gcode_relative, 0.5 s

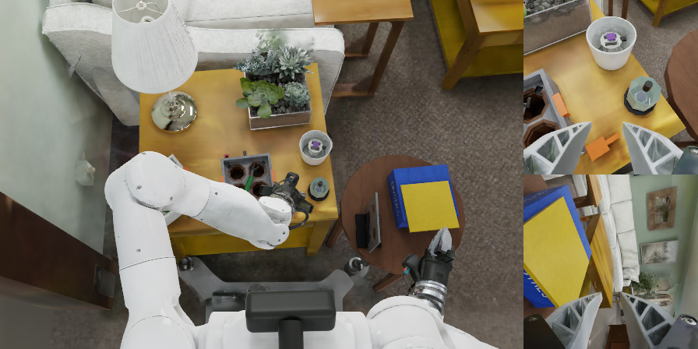R 277 -454 160, 91 -39 -15, 7 -22 97, 25. L 417 -58 145, 53 -25 -81, -42 -91 0, 30. Camera -11 26 1423, 35 0 -94, -4 -100 -1

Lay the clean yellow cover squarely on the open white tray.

T1 G91 G1 X-8.6 Y-0.6 Z-22.9 A-8.0 B-2.0 C-1.4 S23.9
T2 G91 G1 X0.0 Y0.0 Z0.0 A0.0 B0.0 C0.0 S29.8
